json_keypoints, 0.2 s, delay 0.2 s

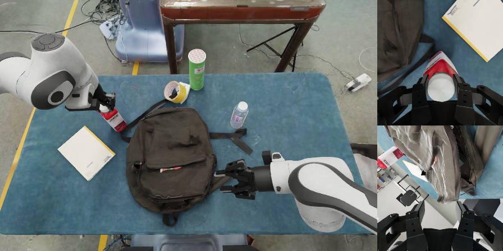R 316 -127 175, 2 88 -48, -70 -33 -63, 50. L 592 290 179, 1 0 -100, -2 100 0, 38. Camera 222 -31 861, 39 1 -92, -2 -100 -2
{"right": {"points": [314.2, -232.4, 232.7, 340.7, -115.7, 196.8, 291.9, -138.9, 152.9]}, "left": {"points": [591.3, 289.9, 298.6, 591.3, 319.4, 178.6, 592.7, 261.1, 178.5]}}

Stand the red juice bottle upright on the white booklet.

{"right": {"points": [314.2, -232.4, 232.6, 340.6, -115.7, 196.7, 291.9, -138.9, 152.8]}, "left": {"points": [554.2, 333.9, 326.2, 554.5, 343.6, 206.2, 554.9, 323.3, 206.2]}}
